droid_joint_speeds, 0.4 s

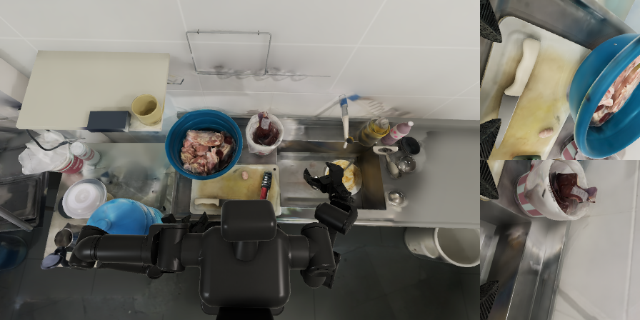R joints 20 -8 -27 -154 17 71 58, 375 -327 369, 78 23 -58, 29 -96 1, 95. L joints -3 89 -105 -139 61 -53 35, 154 220 244, 67 -28 -69, 14 -86 48, 91. Camera 41 12 1506, 29 1 -96, 1 -100 0

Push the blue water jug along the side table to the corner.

[0.00, 0.00, 0.00, 0.00, 0.00, 0.00, 0.00, 0.00, 0.16, 0.05, -0.17, 0.19, -0.10, -0.28, -0.08, 0.04]
